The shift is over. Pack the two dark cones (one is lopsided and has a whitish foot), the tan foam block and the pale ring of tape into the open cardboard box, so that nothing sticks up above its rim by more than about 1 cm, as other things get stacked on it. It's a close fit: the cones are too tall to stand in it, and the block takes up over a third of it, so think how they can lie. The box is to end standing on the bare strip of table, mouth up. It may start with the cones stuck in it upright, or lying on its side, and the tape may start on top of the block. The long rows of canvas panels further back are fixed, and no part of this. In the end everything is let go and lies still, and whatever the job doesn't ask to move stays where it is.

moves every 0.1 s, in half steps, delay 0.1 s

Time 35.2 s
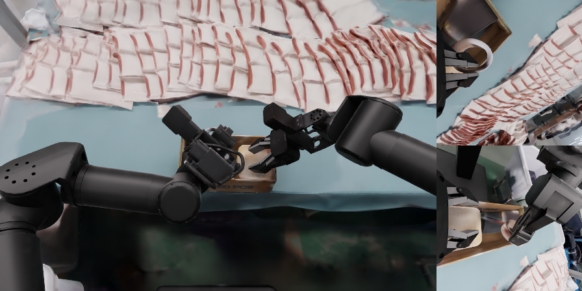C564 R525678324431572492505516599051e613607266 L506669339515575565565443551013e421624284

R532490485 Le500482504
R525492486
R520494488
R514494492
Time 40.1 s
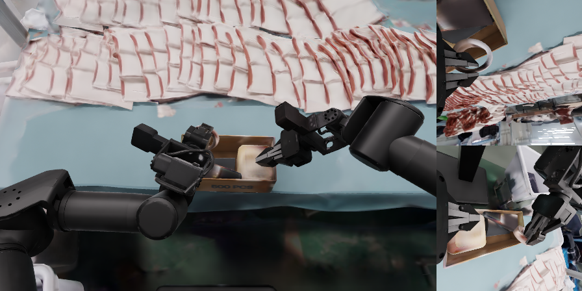C564 R529672321431572492505515599000e617608261 L495665341524562574531422555013e412638275

hold
hold
L514514497497504501490
L527526496496506505490
L539540494493510508490
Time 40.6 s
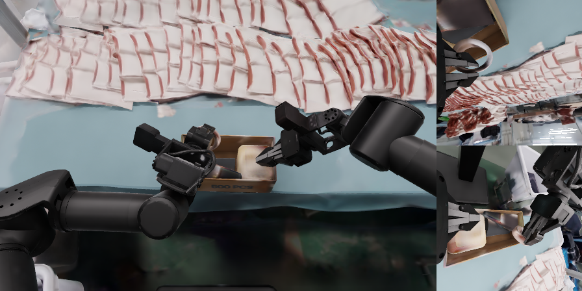C564 R529672321431572492505515599000e617608261 L497667341524563574533423555013e413638275

L547548495490514509490
L534546496493510508490
L519544497496504505490
L507544498e510528487
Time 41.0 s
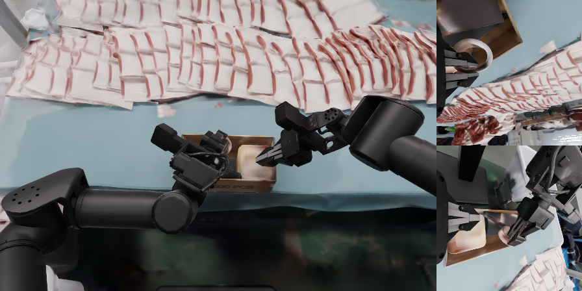C564 R530672321431572492505515599000e617608261 L505676340526568568541428556013e418641276

L501544498e505530483
L498534499
L501524498
L501510498500500500522
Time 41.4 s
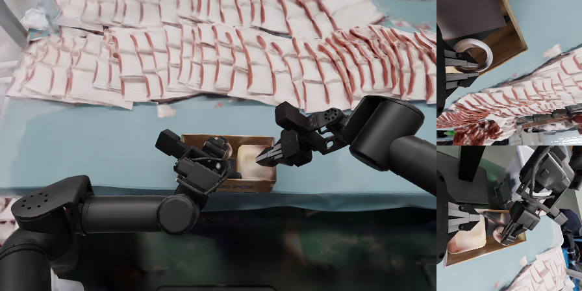C564 R530672321431572492505515599000e617608261 L506683340526569568541429556013e419645274

L499504497500500500522
L500502500500500500517
L500502500500500500505
hold
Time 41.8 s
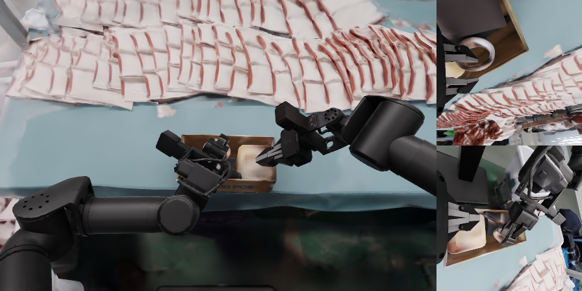C564 R530672321431572492505515599000e617608261 L506683340526569568541428556032e419645274

hold
R500500500500500500540 L493486484
R500500500500500500540 L488470470
R500500500500500500540 L486456464
R500500500500500500540 L486452464
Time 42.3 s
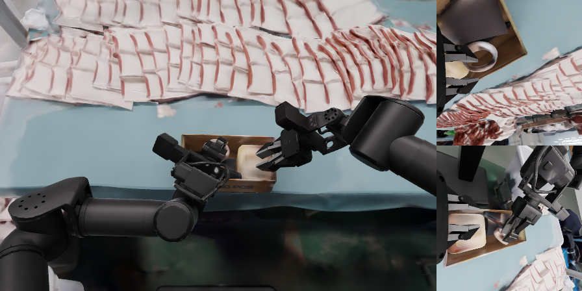C564 R530672321431572492505515599041e617608261 L504679334526569568541429557033e417644274

R500500500500500500539 L491470479
R500500500500500500525 L495468491
R500500500500500500510 L493464495
L494458498e494488504
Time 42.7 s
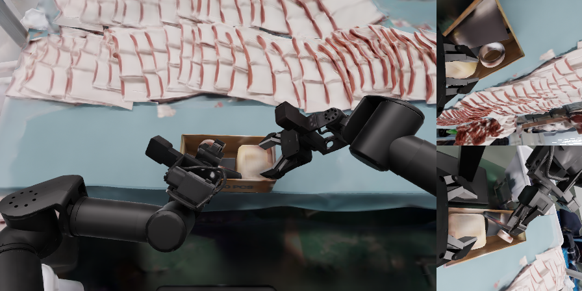C564 R530672321431572492505515599078e617608261 L502673331526569567542429557033e415641275

L494466498
L496474499
L497482501
L497482501
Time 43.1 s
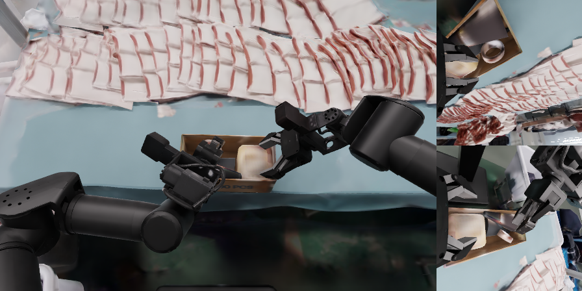C564 R530672321431572492505515599079e617608261 L501668330526569567542429557033e414639275

L496484500
L496482500
L496484500e496478509
L497482501e497476512
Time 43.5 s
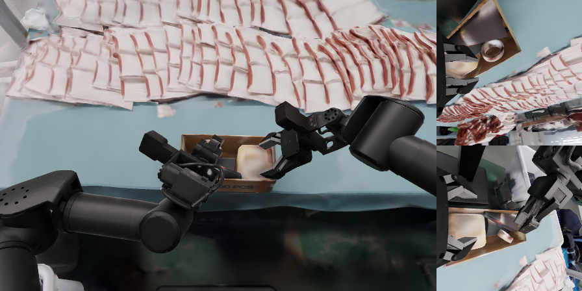C564 R530672321431572492505515599079e617608261 L501666330526569567541429557033e414637276

L497484501
L498490499
L498496499
hold
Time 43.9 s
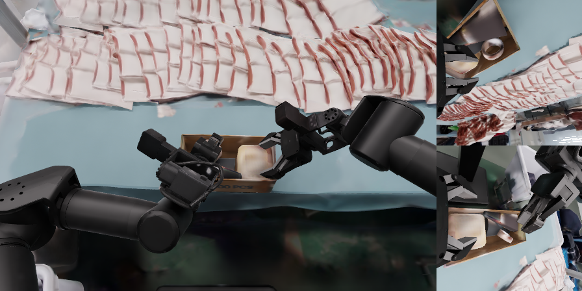C564 R530672321431572492505515599079e617608261 L501663330526569568541429557033e413635277

hold
hold
hold
hold
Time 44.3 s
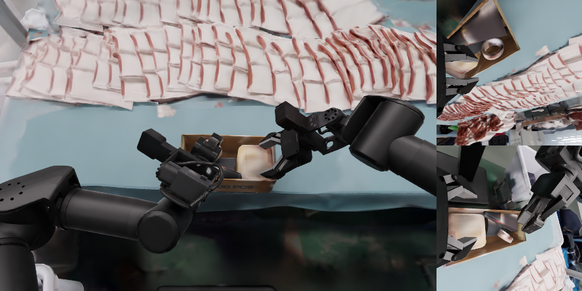C564 R530672321431572492505515599079e617608261 L501663330526569568541429556033e413635277

hold
hold
hold
hold
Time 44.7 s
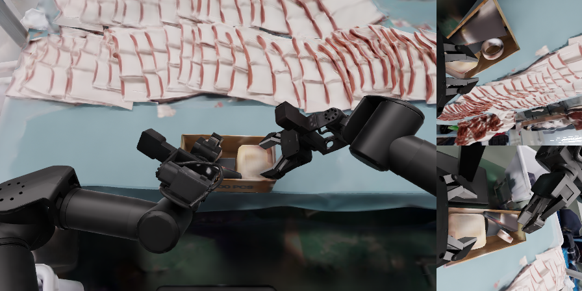C564 R530672321431572492505515599079e617608261 L501663330526569568541429556033e413635277

hold
hold
hold
hold
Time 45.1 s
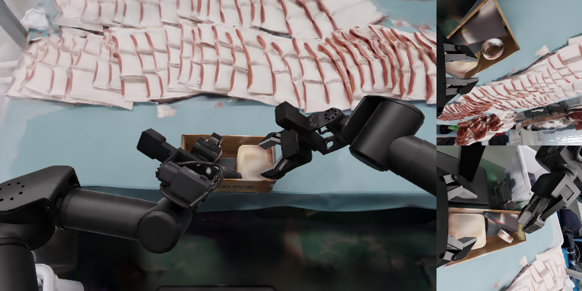C564 R530672321431572492505515599079e617608261 L501663330526569568541429556033e413635277

done
